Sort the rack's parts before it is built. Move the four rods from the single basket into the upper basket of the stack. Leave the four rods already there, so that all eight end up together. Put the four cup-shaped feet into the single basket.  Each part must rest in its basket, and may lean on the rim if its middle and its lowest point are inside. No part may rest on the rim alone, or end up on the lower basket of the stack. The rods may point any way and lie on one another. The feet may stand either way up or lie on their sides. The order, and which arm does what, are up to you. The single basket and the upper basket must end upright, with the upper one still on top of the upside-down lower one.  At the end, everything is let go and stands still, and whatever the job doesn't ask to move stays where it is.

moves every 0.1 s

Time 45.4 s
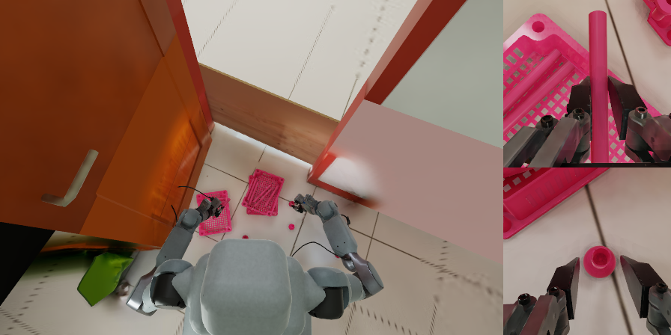C570 R564868330460586531560500580037e609760228 L463856323541583538578490438015e404766212

R497510503 L526491516497493491490
R498507502 L526492517498493491490
R500503501499500500469 L527495516498492491490e518511509
R500501501499500500469 L526498516497492492490e519511509
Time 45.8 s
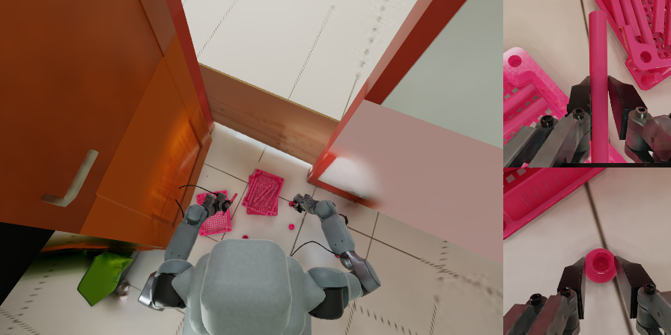C570 R563870331460586530560500580022e607762229 L475853329548578540582477448015e413771215

R500500501500500500480 L528500514498492492490
R500501499500500500489 L529500515498491492490
R500491499500500500489 L528501515498490493490
R500482499500500500489 L527500517499489494490e522508506
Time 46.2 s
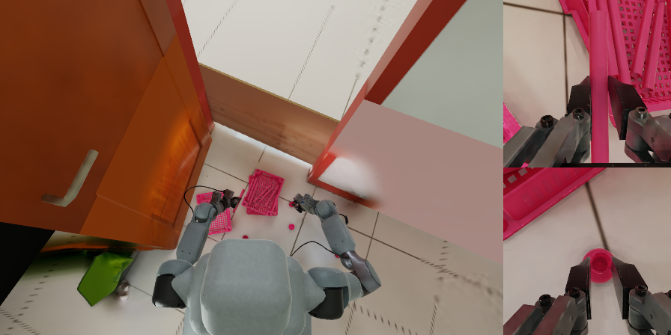C570 R563868330460587530560501580018e608761229 L487852334550574544585466460015e425776216

R500475502 L527501514499489496490e521506505
R499473503 L528502513499490499490
R498473502 L532499514498489500490
R498473501 L530499514498489502490e533506508
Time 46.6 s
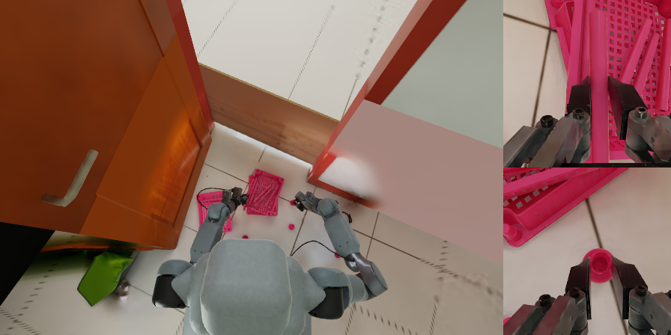C570 R563858330460587530561501580018e611758227 L499853340543575550590464476015e439779218

R498484501 L529499515498490505490e528504513
R499493501 L530501514498492507490
L534499514498493507490
L530501514497493508490e511502534
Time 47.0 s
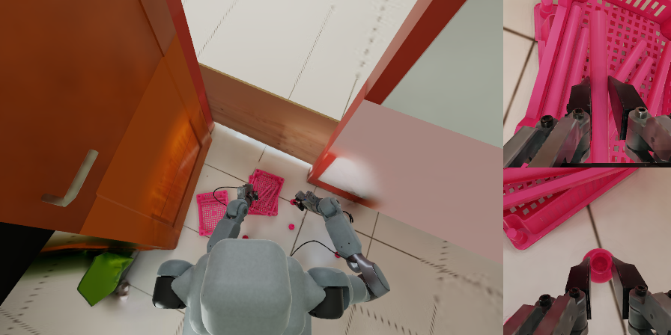C570 R563856330460586530560500580018e612757226 L509853344530580553595472488015e450780222

L528504514496494509490e499502545
L525508513496496510490
L517513509497497508490
L511516505498498506490e498497533
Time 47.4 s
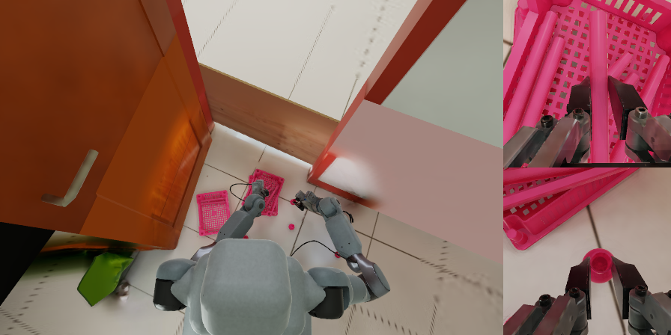C570 R563855330460586530560500580018e613757226 L520856349515585550599483499015e452780240

L503516501499499504490e492497524
L500511502
L498506501500500502514
L499502500500500501509
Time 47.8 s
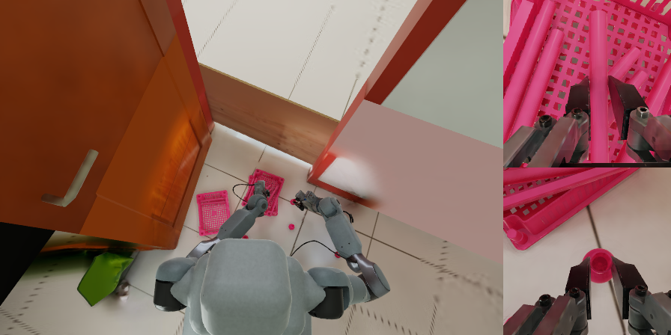C570 R563855330460586530560500580018e613757226 L520860349512586550599486499016e450779246

L500493501500500500506e485497514
L500487501e480497517
L499482505
L503483502
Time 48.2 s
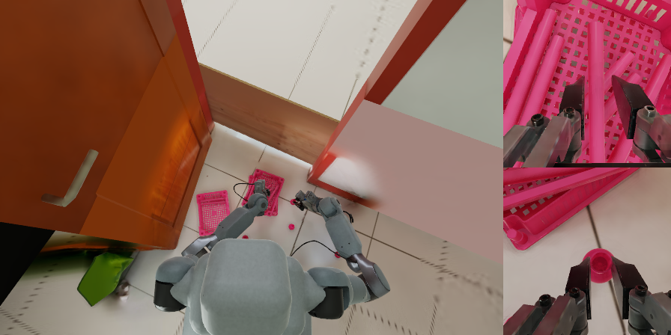C570 R563855330460586530560500580018e613757226 L520856349512586549599487499023e445778250

L501487501e488497511
L499490501e484495515
L498490504
L501491502
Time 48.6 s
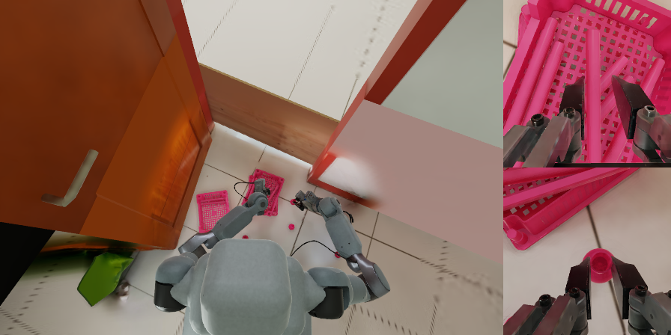C570 R563855330460586530560500580018e613757226 L520852349512586549599486499023e441777254

L501492500e489495512
L500492500e485494517
L499493504
L501496502
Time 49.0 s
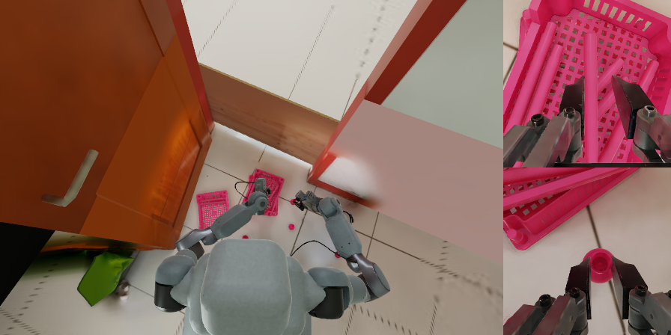C570 R563855330460586530560500580018e613757226 L520850349512586549599486499023e438776258

Le496498504
Le496498504
L499499501
hold
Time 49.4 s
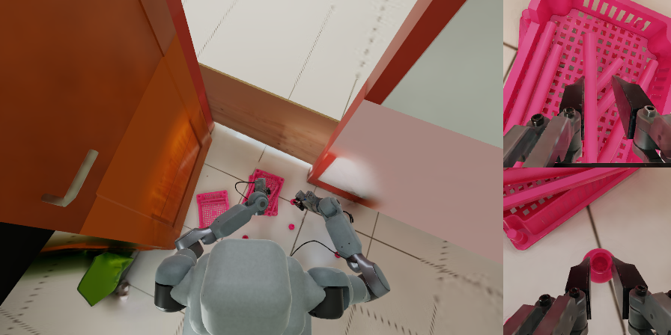C570 R563855330460586530560500580018e613757226 L520850349512586549599486499023e437775259

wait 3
L495499503500497499500e499500499
L481500508498489496500e497501496
L461503512496477493500e495502491
L440506513494466491500e493503486
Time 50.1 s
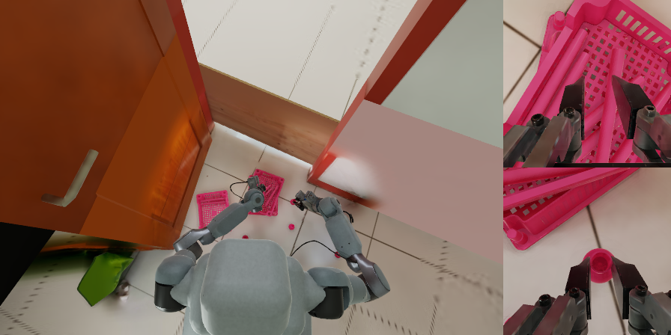C570 R563855330460586530560500580018e613757226 L509850353507587548595480523023e436776257

L426510508492459489500e492504482
L415513500491453487500e490504480
L411516488489450487500e489503478
L414517476487450488500e490503479
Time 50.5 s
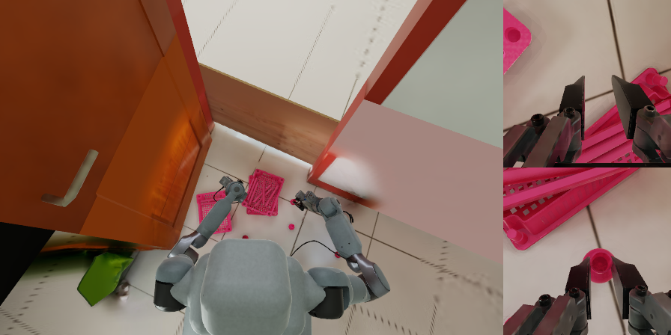C570 R563855330460586530560500580018e613757226 L476856351494594533553474581023e432777249

L424515468487453487500e491502480
L437512465488457488500e492501480
L450509467489464490500e494501484
L468505474492473491500e496500488
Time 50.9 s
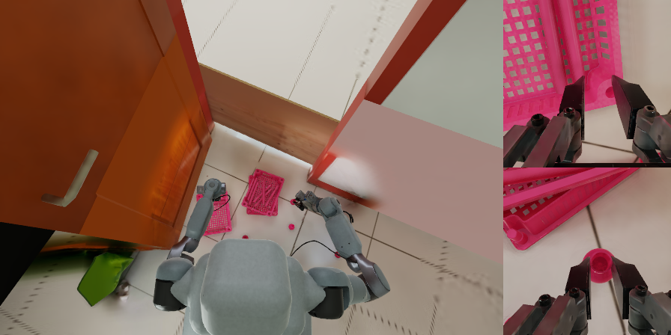C570 R563855330460586530560500580018e613757226 L452861339497599513495487599023e429778243

L480503484495484495500e497500493
L492501494498494498500e499500498
hold
hold
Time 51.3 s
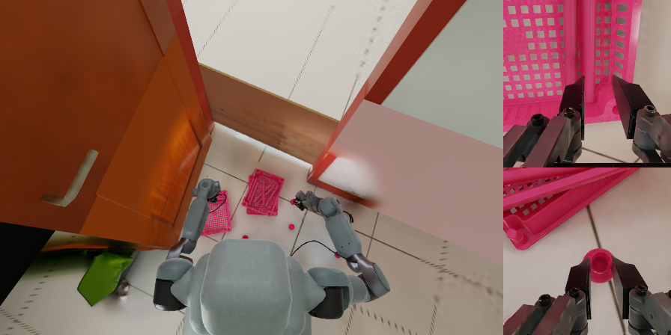C570 R563855330460586530560500580018e613757226 L449861336499600510485490598023e428777241

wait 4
R490497497500498500490 L500510499
R480493494500495500490 L500519499
R470489491500493501490 L500524497499501501500e493497506
R467487491501493500490 L500525498e490496508
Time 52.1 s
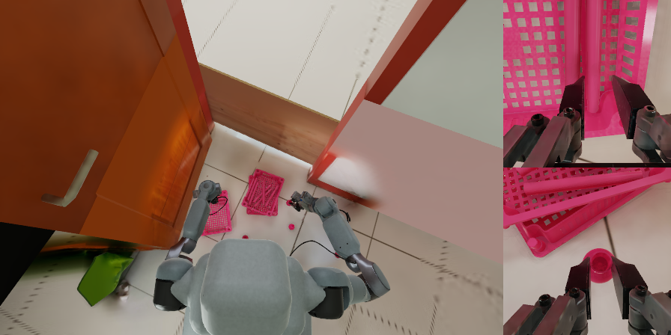C570 R555852328458586527555500583018e613757227 L449868336499600510485490598023e427777242

R465487491501493500490 L498520500
R463487490500493501490 L500516499
R463490490500493501490 L501511500
R463493490501493500490 L501508501e492497506
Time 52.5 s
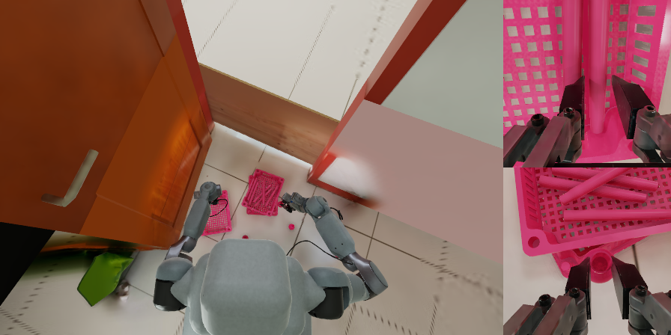C570 R542848325455586524547500588018e611758228 L449874336498600509485490598023e427777243

R463497489500493500490 L501504501500501500483e489496506
R463498489500493500490 L497501501500501501483
R463499490500493500490 L500500500500500500490
R462499489500493501490 L500500500500500500492
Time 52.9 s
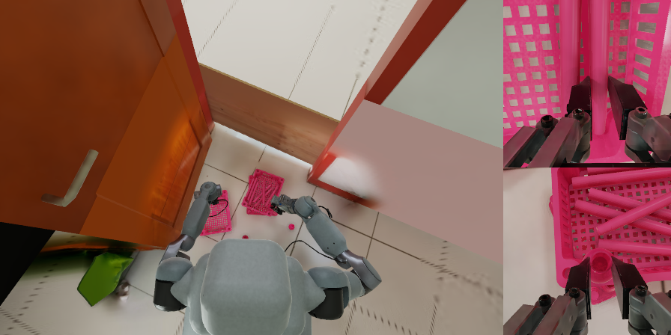C570 R527848321454586519538500592018e607761231 L448874336498600509486490599015e424776245

R463499490500493501490 L500491500500500500492
R464500489500493500490 L500482500500500500492e486495501
R465499490501494500490 L501471502e482494501
R466499490500494500490 L501464503
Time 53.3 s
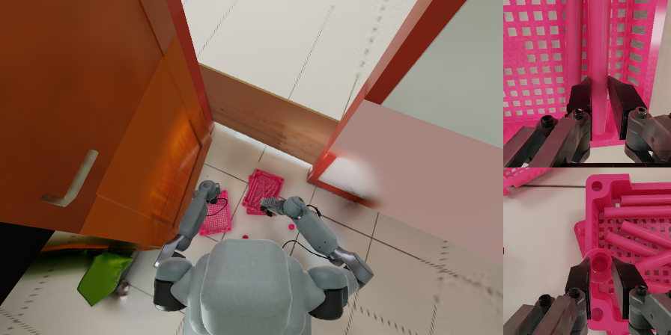C570 R513848317452586515530500595018e602765235 L448867335498600508485492599015e420775245

R477499493500496500490 L504472505
R476500494500495501490e486508503 L502488504
R471502491500494500490 L501498501
R463502489500494501490
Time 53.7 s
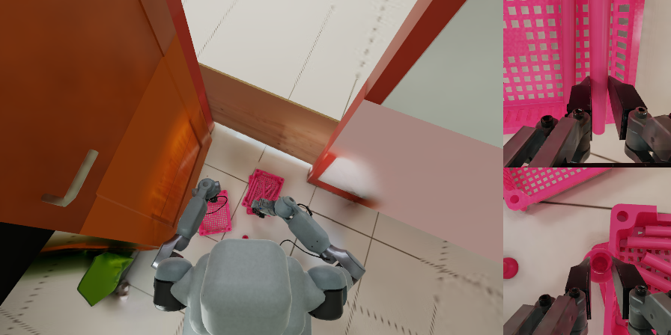C570 R502847314450586512523500597018e597768238 L449862336498600509485491598015e418774245

R466504489500494500490
R467507489500493499490
R466508489500493500490
R466509489500494500490e474511505
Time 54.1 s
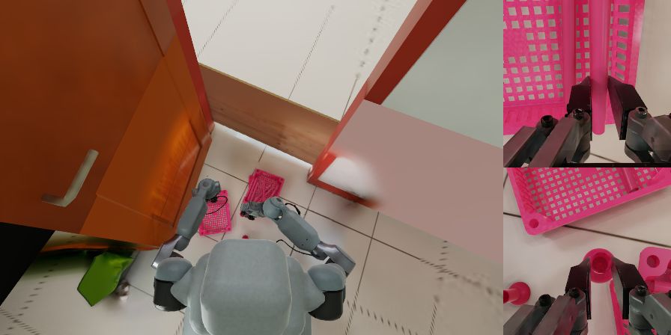C570 R489849311449586508515500599018e590771242 L449862336498600509486491599015e418774245

R467510489500494499490e472511504
R465509488499494500490
R467509489500493500490
R468510490500493500490 Le495498503
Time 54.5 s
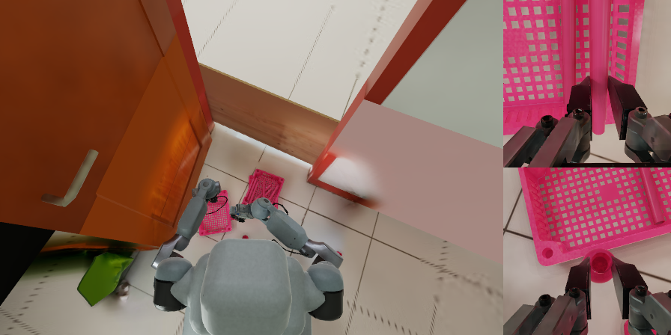C570 R473852307449586503505499600018e579774246 L449862336498600509486491599015e418774245

R467510489500493500490 Le495498503
R469513490500493499490
R470516490500494499490
R480523493500494499490e477503507
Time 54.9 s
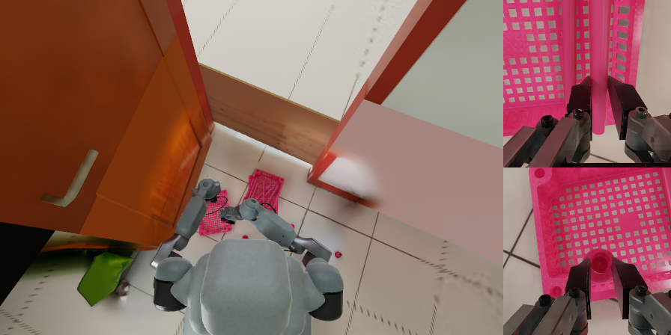C570 R460857303449586498495499600018e569776250 L448862336498600509486490599015e417773245

R489528495500493499490
R498528498499494499490
R500524499499494499490
R502517500500497499490
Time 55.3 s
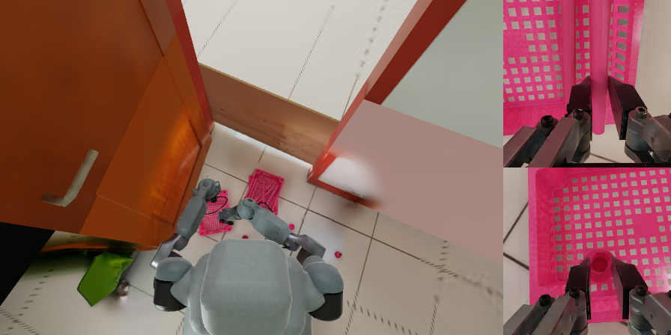C570 R458866302449586494487500599018e564776253 L448862336498600509486490599015e417773245

R501512500
R500507499500500500514
R500503498500499500512e502497508
R500493499500500500509e507496509
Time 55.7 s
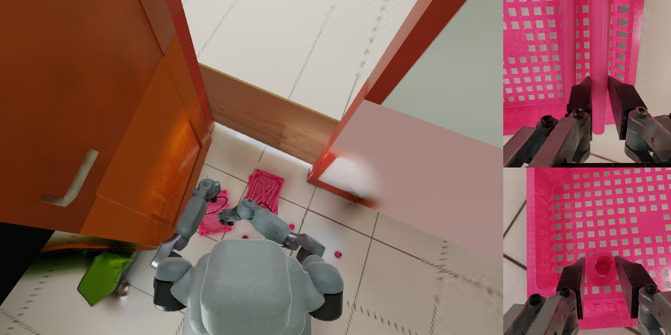C570 R458868302449586493487500599028e564775254 L448862336498600509486490599015e417773245

R502485502
R498479501
R497479500
R498483500
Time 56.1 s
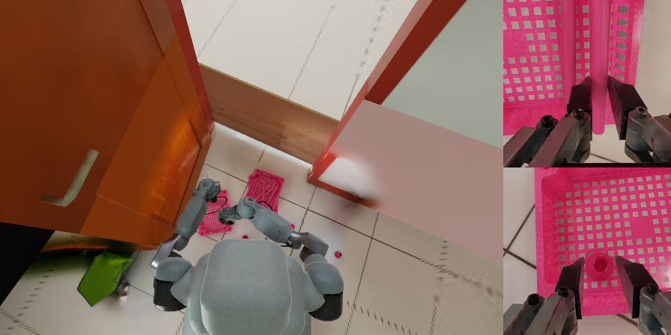C570 R459861302450586494487500599029e567774256 L449862336498600509486490599015e417773245

R499487500
R499490500
R499491500
R499492500
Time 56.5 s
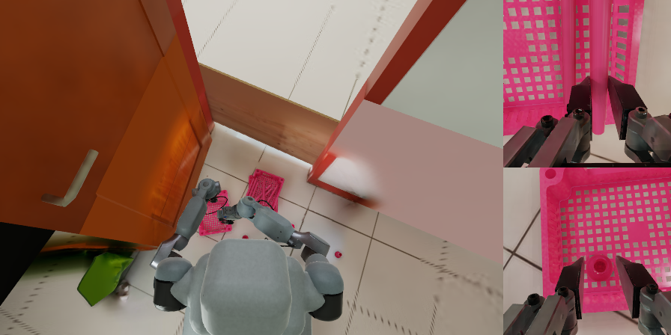C570 R458857302449586494487500599029e569774256 L449862336498600509486490599015e417773245

R499492500
R500492500
R500494500e503497506
R499497501e502498506
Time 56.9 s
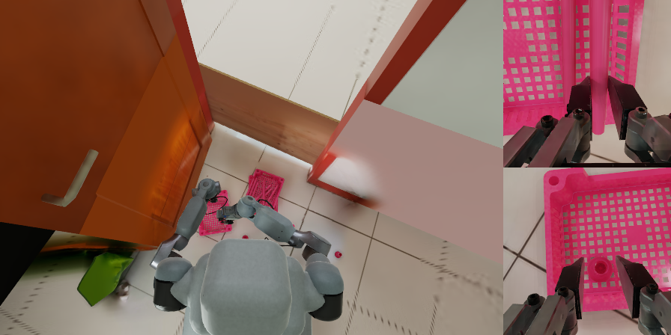C570 R458854302449586493487500599029e570773257 L449862336498600509486490599015e417773245

hold
hold
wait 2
R510501495500499499508
R520501490500499499508
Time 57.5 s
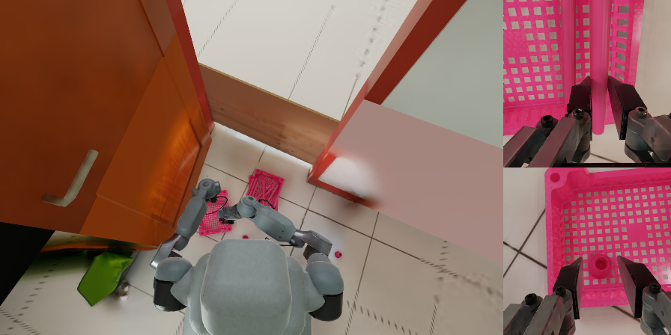C570 R459854302450586494486500599031e571773257 L449862336498600509486490599015e417773245

R527502486500500500505 L510496502503505502490
R527500484 L520493503506509504490
R527499485 L530491502508513504490
R527499486 L533490502510515504490
